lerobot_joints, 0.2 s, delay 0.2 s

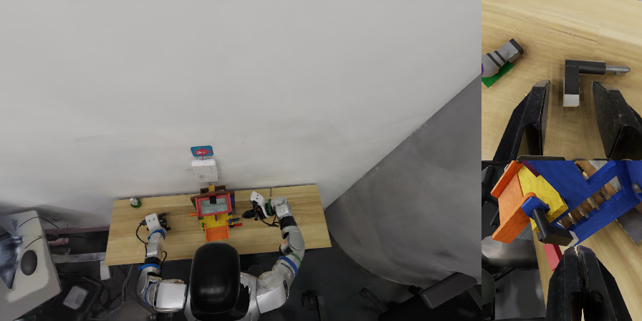R joints -57 -39 48 48 41 18 78, 281 -80 128, -12 86 -50, 82 -19 -53, 0. L joints -15 35 -7 28 -46 15 9, 294 302 19, 68 19 -70, 29 -96 2, 30. Camera 30 -40 1205, 43 -2 -90, -1 -100 2
{"right_j1.pos": -57.4, "right_j2.pos": -38.6, "right_j3.pos": 47.6, "right_j4.pos": 47.6, "right_j5.pos": 40.9, "right_j6.pos": 17.8, "right_j7.pos": 77.5, "right_grip.pos": 0, "left_j1.pos": -14.9, "left_j2.pos": 35.5, "left_j3.pos": -6.9, "left_j4.pos": 27.7, "left_j5.pos": -45.9, "left_j6.pos": 15.3, "left_j7.pos": 8.8, "left_grip.pos": 37}

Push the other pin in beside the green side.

{"right_j1.pos": -57.4, "right_j2.pos": -38.6, "right_j3.pos": 47.6, "right_j4.pos": 47.6, "right_j5.pos": 40.9, "right_j6.pos": 17.8, "right_j7.pos": 77.5, "right_grip.pos": 0, "left_j1.pos": -18.5, "left_j2.pos": 34.1, "left_j3.pos": -7.7, "left_j4.pos": 34.9, "left_j5.pos": -44.2, "left_j6.pos": 12.6, "left_j7.pos": 6.1, "left_grip.pos": 36}
